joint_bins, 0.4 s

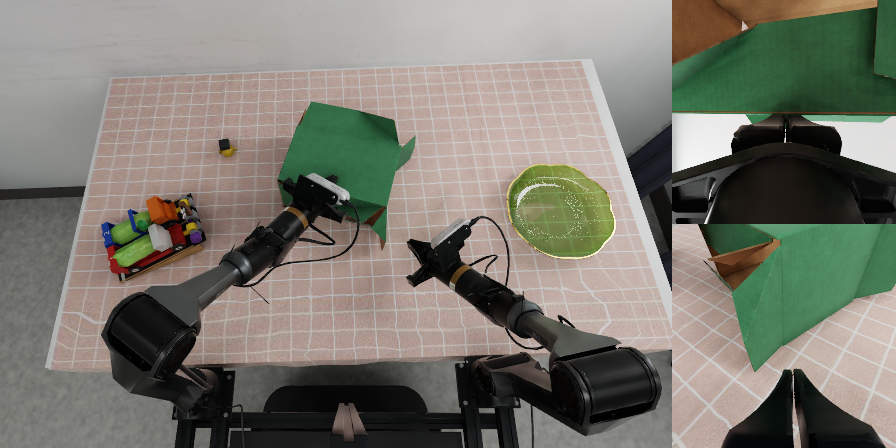R joints 10 78 -11 -40 -37 19, 271 -161 81, 69 52 -51, 59 -80 -1, 0. L joints -35 99 -51 0 -23 -2, 395 7 155, 75 -54 -38, 58 81 0, 0. Camera -6 1 915, 37 0 -93, -4 -100 -2

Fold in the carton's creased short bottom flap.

155 151 129 176 113 94 0 127 128 129 125 125 131 0
